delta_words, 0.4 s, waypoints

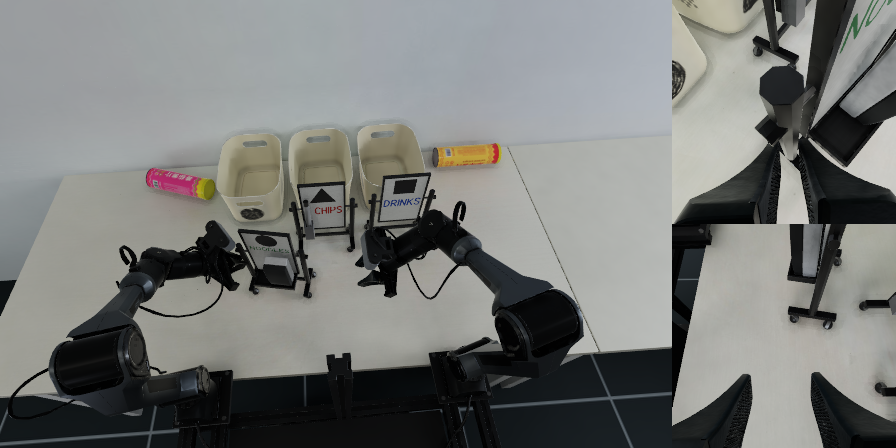R 41 768 365, -65 76 -6, -8 1 100, 43. L -263 801 414, 50 76 41, 63 0 -78, 13. Camera 941, -2 84 55, 100 3 0

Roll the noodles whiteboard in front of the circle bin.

R right 0 tipaway 0 open 1 L left 56 down 4 away 6 ccw 8 close 13
